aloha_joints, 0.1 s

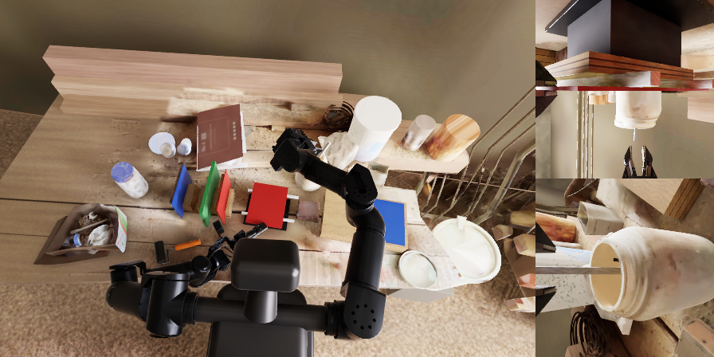R joints -90 -14 103 -67 41 21 94, 640 -167 271, 40 -61 -68, 83 55 -1, 32. L joints -14 50 -71 -110 125 -14 -24, 359 22 92, 65 -76 -1, 1 0 100, 3. Camera -81 -14 1292, 49 2 -87, 7 -100 1
[-0.240, 0.875, -1.247, -1.916, 2.184, -0.236, -0.416, 0.03, -1.575, -0.247, 1.801, -1.162, 0.723, 0.369, 1.643, 0.30]

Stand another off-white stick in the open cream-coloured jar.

[-0.240, 0.875, -1.247, -1.916, 2.184, -0.236, -0.416, 0.00, -1.599, -0.258, 1.758, -1.235, 0.695, 0.410, 1.687, 0.30]
